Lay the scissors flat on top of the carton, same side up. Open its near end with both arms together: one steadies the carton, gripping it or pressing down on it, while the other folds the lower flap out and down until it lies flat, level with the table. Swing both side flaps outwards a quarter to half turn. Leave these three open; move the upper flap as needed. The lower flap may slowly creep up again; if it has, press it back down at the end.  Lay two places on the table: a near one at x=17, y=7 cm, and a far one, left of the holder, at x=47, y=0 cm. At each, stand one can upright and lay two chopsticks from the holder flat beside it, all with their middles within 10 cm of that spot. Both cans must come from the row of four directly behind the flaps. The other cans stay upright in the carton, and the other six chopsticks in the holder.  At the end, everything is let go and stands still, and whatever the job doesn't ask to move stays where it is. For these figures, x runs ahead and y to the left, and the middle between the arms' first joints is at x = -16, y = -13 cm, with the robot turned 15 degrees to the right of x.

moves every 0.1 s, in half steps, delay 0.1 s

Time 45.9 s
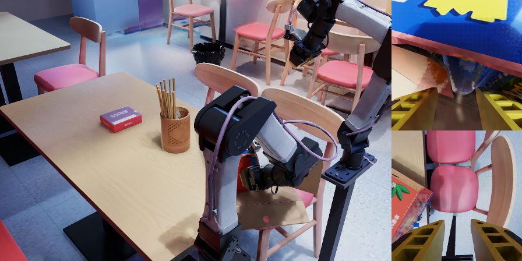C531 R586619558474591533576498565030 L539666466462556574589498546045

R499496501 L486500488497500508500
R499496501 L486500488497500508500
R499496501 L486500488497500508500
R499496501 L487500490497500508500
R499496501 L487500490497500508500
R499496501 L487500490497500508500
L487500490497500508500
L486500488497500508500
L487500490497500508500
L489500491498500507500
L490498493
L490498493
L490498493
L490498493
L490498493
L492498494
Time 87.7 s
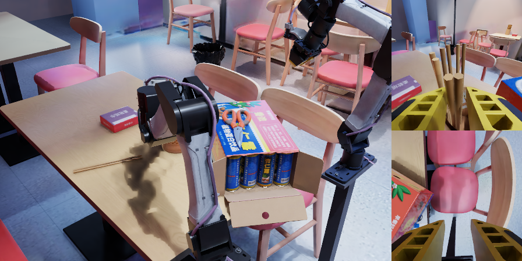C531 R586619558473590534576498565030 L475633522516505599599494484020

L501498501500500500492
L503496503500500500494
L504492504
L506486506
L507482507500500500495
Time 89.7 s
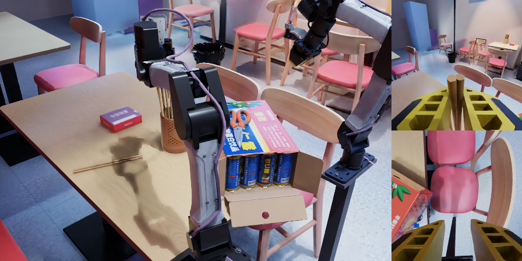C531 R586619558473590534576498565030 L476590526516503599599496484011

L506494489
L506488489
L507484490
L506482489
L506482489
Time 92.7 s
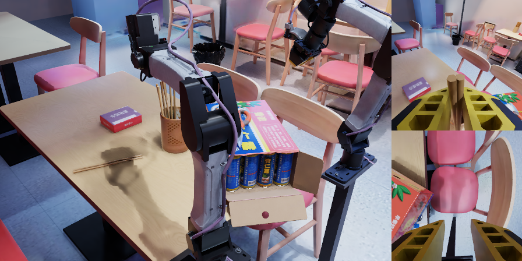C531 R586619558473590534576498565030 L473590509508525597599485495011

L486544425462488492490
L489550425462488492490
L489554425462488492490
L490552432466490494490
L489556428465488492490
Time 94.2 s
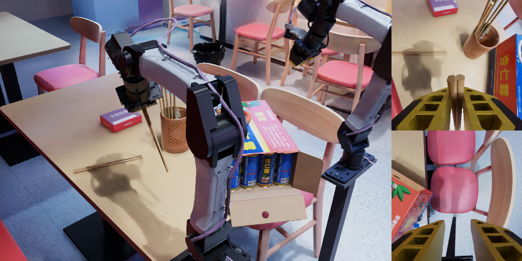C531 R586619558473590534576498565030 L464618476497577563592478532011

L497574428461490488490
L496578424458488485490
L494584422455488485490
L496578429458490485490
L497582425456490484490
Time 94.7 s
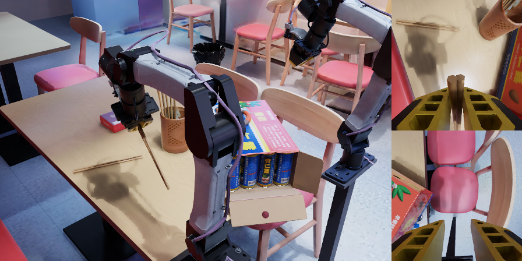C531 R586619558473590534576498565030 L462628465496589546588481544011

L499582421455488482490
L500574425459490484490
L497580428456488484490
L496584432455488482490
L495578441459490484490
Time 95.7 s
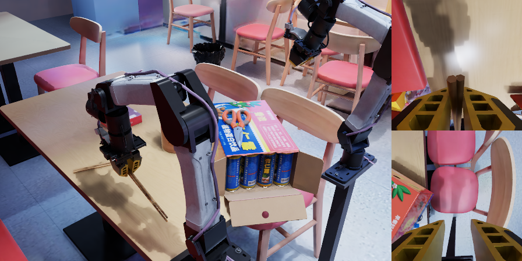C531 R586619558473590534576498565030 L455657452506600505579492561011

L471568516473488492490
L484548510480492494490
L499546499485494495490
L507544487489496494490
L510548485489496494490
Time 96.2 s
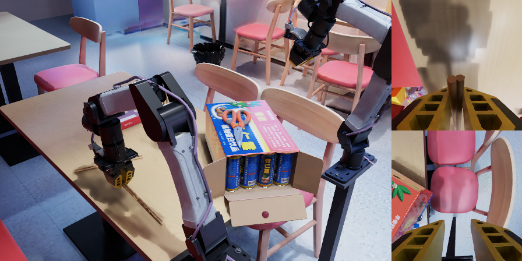C531 R586619558473590534576498565030 L449668457507600496575497566011

L515550480486498491490
L517548478487498490490
L519540479489498491490
L520534478489498491490
L520528478489498491490
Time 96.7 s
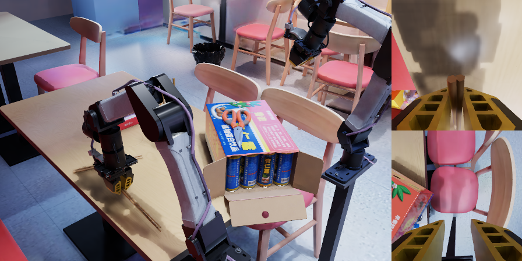C531 R586619558473590534576498565030 L448675458506600496575498567011

L522528476489500491490
L523530475487500490490
L523534475487500490490
L523534475487500490490
L523528475487500490490
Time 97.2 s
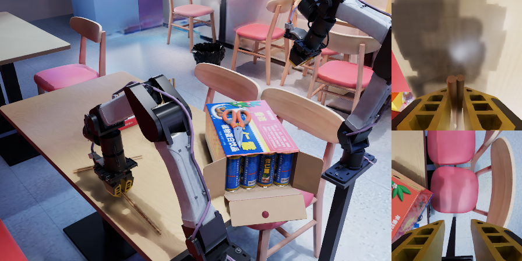C531 R586619558473590534576498565030 L447678458506600496575498567011

L523522475487500490490
L522520476489500491490
L522518476489500491490
L522518476489500491490
L520518478489500491490
L520518478489500491490
L522518479489500491490
L522518479489500491490
L522518476489500491490
L522518476489500491490
L522518476490500490490
L520518478490500490490
L520518478490500490490
L520516478490500490490
L520516478490500490490
L520516478490500490490
L520516478490500490490
L520516478490500490490
L519516479490500490490
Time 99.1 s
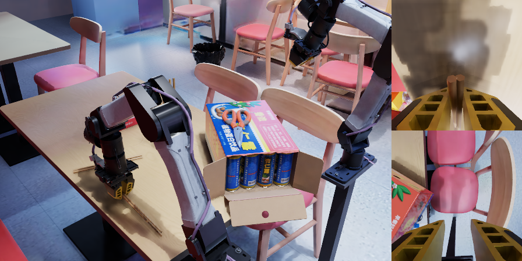C531 R586619558473590534576498565030 L448679457507600495575499566011

L516510482492498491490
L512504489494498494490
L510500490
L510500490
L510496490
L510492490
L510492490
L509490489
L510490490496500496520
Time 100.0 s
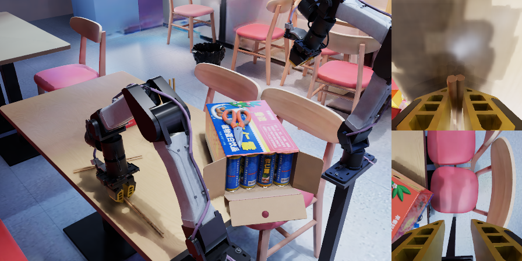C531 R586619558473590534576498565030 L449681456509599493575498567011

L510490490496500496520
L510490490496500496516
L507490493
L507490493
L504492496
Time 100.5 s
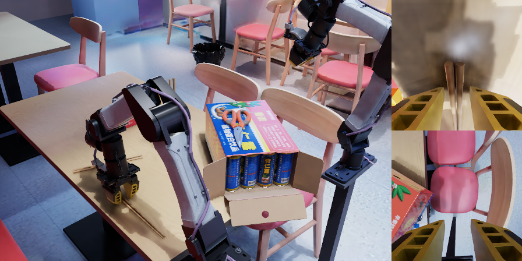C531 R586619558473590534576498565030 L450680455510599491575498567030

L501446499513504504500
L500400500525510512500
L507358502539516518500
L514338503548518521500
L545356501548520518500
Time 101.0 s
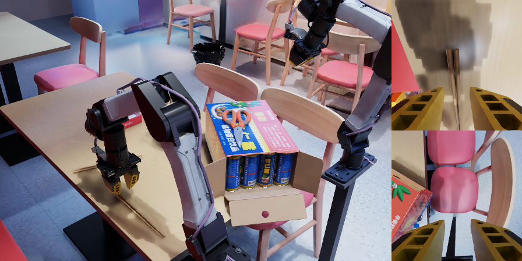C531 R586619558473590534576498565030 L450668456503600502578497563030

L575384497544522514500
L593420499538520511500
L593438507535518511500
L587448513532516511500
L556462515527510508500
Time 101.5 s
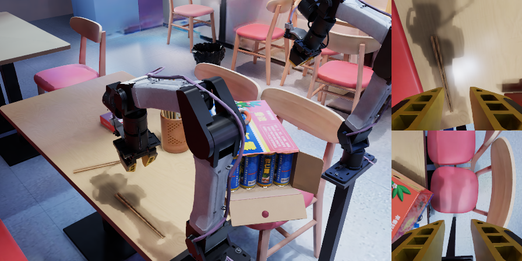C531 R586619558473590534576498565030 L466648453495596526586491551030

L553462515528506509500
L559460515530506510500
L578454514532508511500
L552454514528504509500
L549456514528502509500
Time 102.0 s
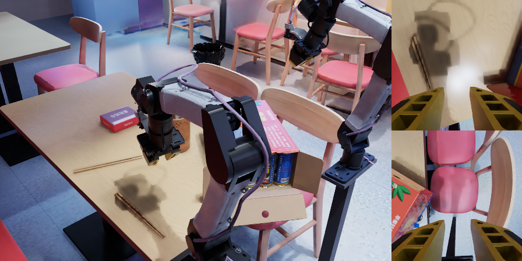C531 R586619558473590534576498565030 L479643453493592538589489544030

L555460511528502509500
L572456508531504512500
L551458509527502510500
L544456511527498510500
L548460512527498510500
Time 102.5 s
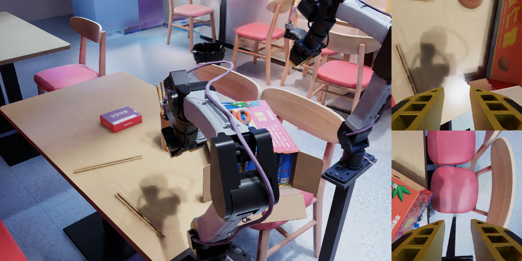C531 R586619558473590534576498565030 L493637454492585551593488536030

L565456510531500512500
L544458508530496510500
L538460511531492509500
L544464514532492511500
L566462514537498512500
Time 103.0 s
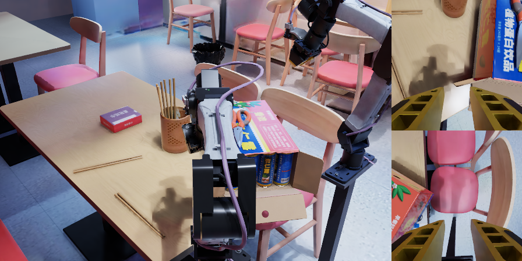C531 R586619558473590534576498565030 L507634453491579561596490527030

L542462515532494508500
L534464518537488506509
L539470521538486508509
L568472518542496509505
L543468519537492504500
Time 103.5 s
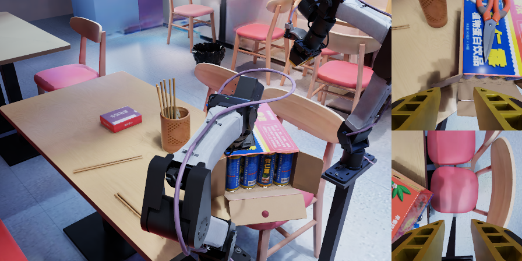C531 R586619558473590534576498565030 L521632453491570571598494517038

L536470523541486502511
L543478525542488504511
L566486520544496505506
L562500518547496505507
L551512518551492501507
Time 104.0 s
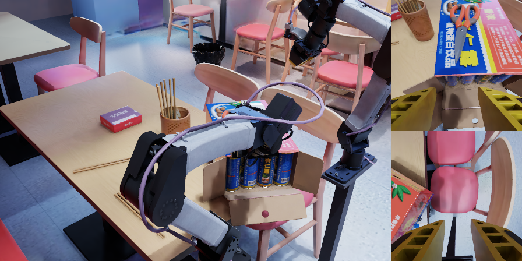C531 R586619558473590534576498565030 L534635454491557582599501510050

L541516514551492498500
L528522512548490495500
L518526510547490491500
L511534506544490491500
L508512506537492489500
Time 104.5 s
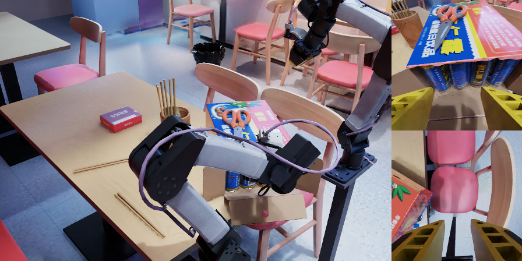C531 R586619558473590534576498565030 L541649454489539591599508509055

L508502514537490487500
L507498521538490485500
L504510521534490489500
L502502520531492489500
L507476527530492482500
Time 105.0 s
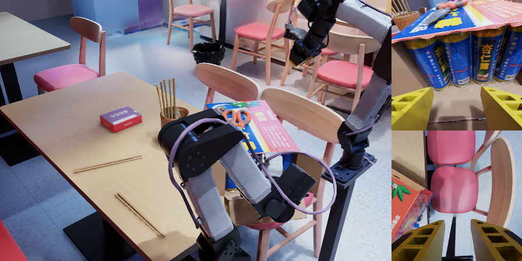C531 R586619558473590534576498565030 L541661455486527595599512511055

L505466531529492481500
L501462533526490481500
L497466528522492485500
L495468524520492486500
L494472523517494489500
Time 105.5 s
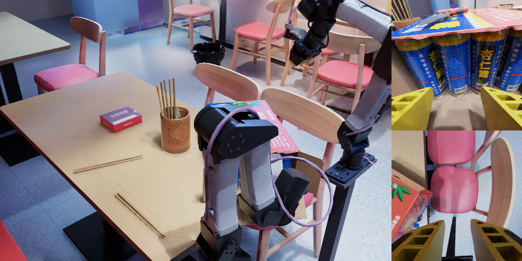C531 R586619558473590534576498565030 L541662459485518597599508514055

L495478521516494490500
L497478517513496490500
L500478511512498489500
L501476507510500490500
L500480506507500493500
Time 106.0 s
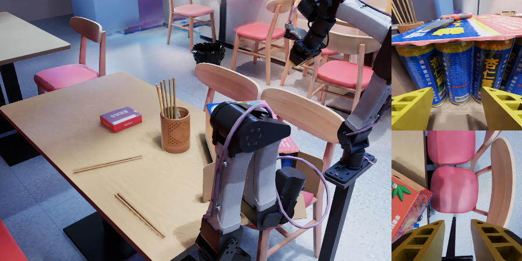C531 R586619558473590534576498565030 L541661462482514597598506517055

L499486504506500494500
L499488504504500496500
L499488504504500496500
L499490504504500496500
L499490504504500496500
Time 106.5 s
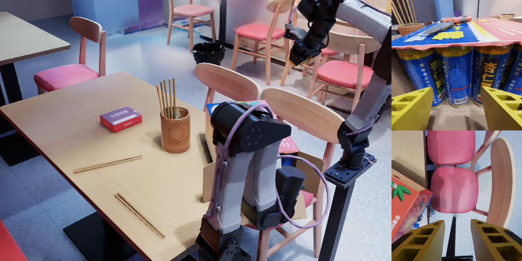C531 R586619558473590534576498565030 L541660462482512598598505517055

L500490503503500494500
L499490504503500494500
L499490504503500494500
L500488503504500493500
L500488503504500493500
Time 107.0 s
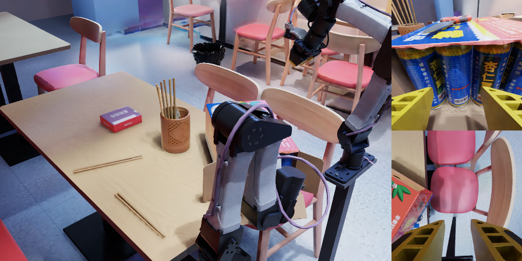C531 R586619558473590534576498565030 L541660463482513598598505517055

L500488503504500493500
L500488503504500493500
L500488503504500493500
L500488503504500493500
L500488503504500493500
L499490501504500496500
L499492501
L499494501
L499496501
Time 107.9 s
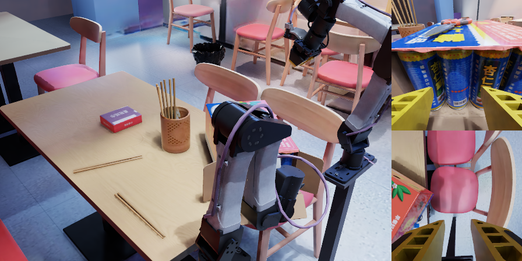C531 R586619558473590534576498565030 L541659463483511598599502517055

hold
hold
hold
L494500514
L491500525
L491500531
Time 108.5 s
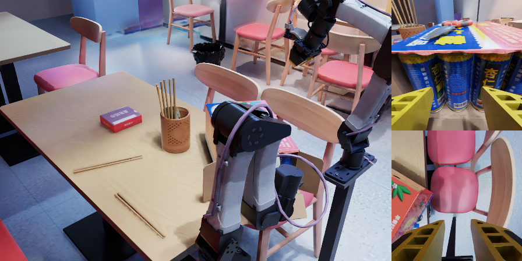C531 R586619558473590534576498565030 L539659464481511598598502518055

L499500528
L508496526
L511496526
L511494526
L511496520
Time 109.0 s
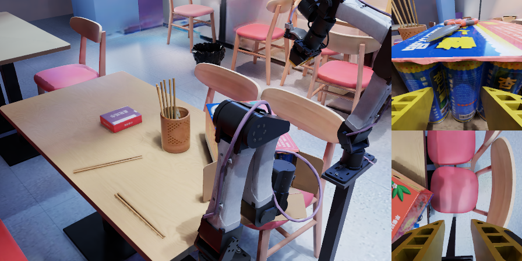C531 R586619558473590534576498565030 L538660468481512598598503518055

L510496519
L507496521
L504496518
L501496516
L498496510
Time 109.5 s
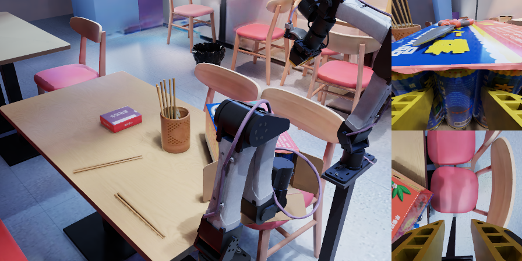C531 R586619558473590534576498565030 L539660471484512598599503515055

L498496510
L497496508
L497496508
L497496508
L497496508
L497498508
L495496518
L494496525
L494496525
L492496524501494499500
L492496524501494499493
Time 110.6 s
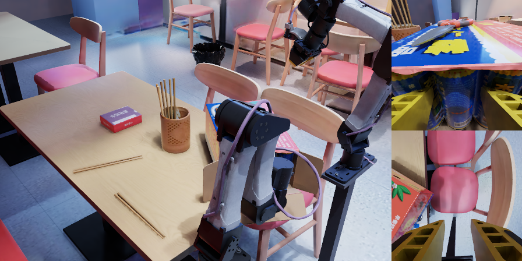C531 R586619558473590534576498565030 L539660471485512598599503515055

L492496524500494497493
L495496521500494497500
L495494518501494499500
L495494518503494497500
L495494518503494497500
L495494518503494497500
L495494518503494497500
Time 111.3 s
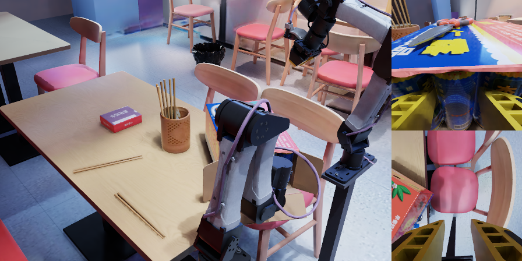C531 R586619558473590534576498565030 L539660472485512598599503514047

L495494518503494497460
L495494518503494497460
L495494515503494497460
L497494514501494499460
L497494514500494497460
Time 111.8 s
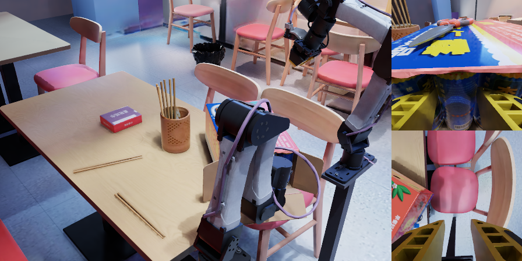C531 R586619558473590534576498565030 L539660472485512598599503515045

L499494504501494499490
L501494496501494499490
L500492494501494499490
L500492489501494499490
L500492486501492499490
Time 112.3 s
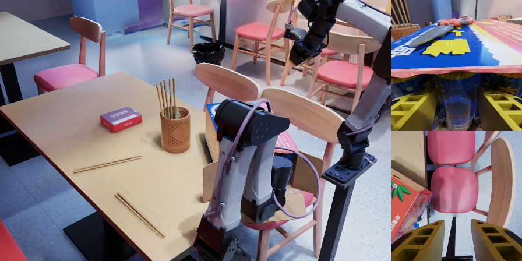C531 R586619558473590534576498565030 L539660472485512598599504515045

L500492483503494497490
L500492480503494497490
L499490479503496494490
L500490477501496496490
L499490484503496494490
